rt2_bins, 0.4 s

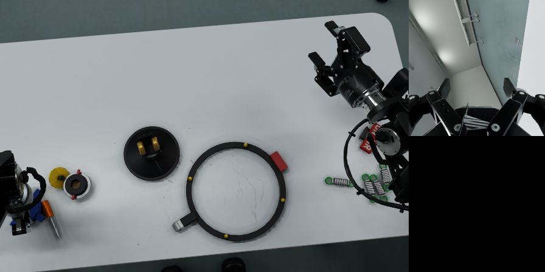R 588 -283 201, 92 37 -16, -26 22 -94, 87. L 344 395 23, -2 17 -99, 100 7 0, 61. Camera 159 14 1044, 28 -4 -96, -13 -99 0

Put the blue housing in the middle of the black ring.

0 128 128 128 128 128 128 0 128 128 139 128 128 128 197
